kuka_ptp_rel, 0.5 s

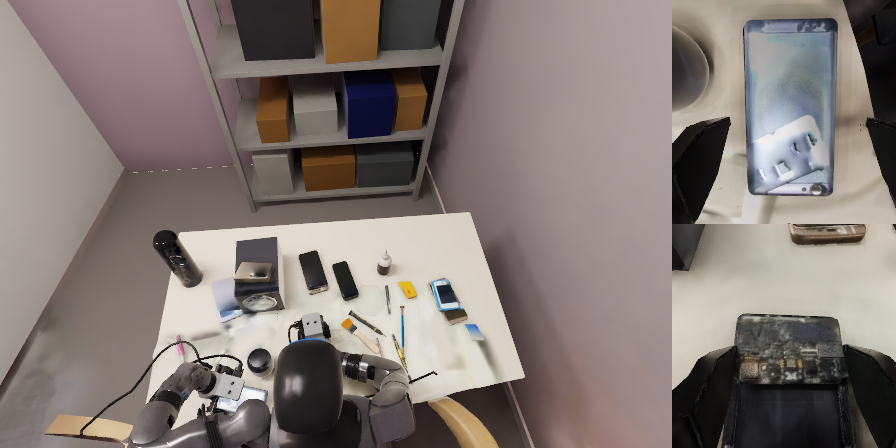R joints -48 -11 68 7 68 7 -66, 301 30 25, 79 11 -60, 14 -99 1, 59. L joints -99 120 -127 -18 -12 -24 -53, 112 242 72, -12 -35 -93, -96 28 2, 77. Camera -107 -44 1135, 57 -1 -82, -6 -100 -3

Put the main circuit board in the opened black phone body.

R: PTP_REL {A1 1.83, A2 -0.05, A3 0.81, A4 -1.42, A5 -1.09, A6 -1.17, A7 -1.80}
R: GRIP(46.6)
L: GRIP(78.3)
